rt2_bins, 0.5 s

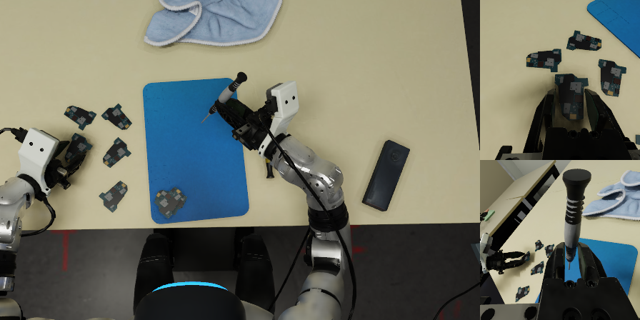R 380 -40 166, 69 67 -28, 51 -72 -48, 14. L 326 251 30, 66 -40 -64, -51 -86 1, 35. Camera 154 -1 855, 18 -9 -98, -2 -100 9

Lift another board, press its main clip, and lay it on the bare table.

0 128 128 128 128 128 128 255 128 129 119 128 128 127 197
